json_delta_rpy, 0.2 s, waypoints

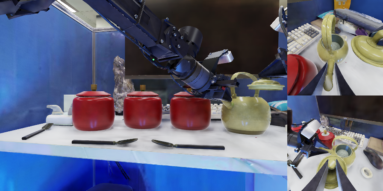R 410 -293 155, 83 45 -33, 48 -88 0, 19. L 468 -220 94, 40 -78 -49, -89 -45 0, 20. Camera -37 -8 116, 100 1 -3, 1 -100 1

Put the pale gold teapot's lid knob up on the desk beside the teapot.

{"right": {"position": {"x": -21.5, "y": 13.0, "z": -12.4}, "rotation": {"roll": 0.2, "pitch": 0.6, "yaw": 1.9}, "grip": 0.06}, "left": {"grip": 0.07}}
